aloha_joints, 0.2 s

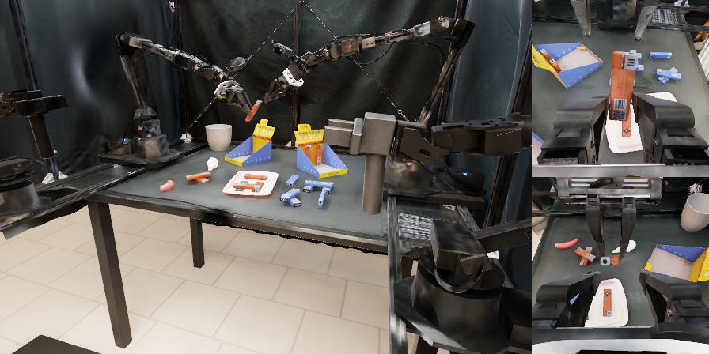R joints -1 -17 28 0 23 0, 8 -29 270, 1 81 -58, 100 -2 -1, 45. L joints 0 -16 36 3 16 -7, -3 38 230, -1 -81 -59, -100 -3 6, 24. Camera -979 -378 350, 89 33 -32, 35 -94 0
[-0.004, -0.280, 0.625, 0.052, 0.273, -0.119, 0.39, -0.019, -0.299, 0.488, 0.007, 0.409, -0.005, 0.74]

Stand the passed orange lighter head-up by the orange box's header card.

[0.007, -0.279, 0.624, 0.045, 0.266, -0.111, 0.00, -0.007, -0.299, 0.483, 0.004, 0.399, -0.001, 0.75]
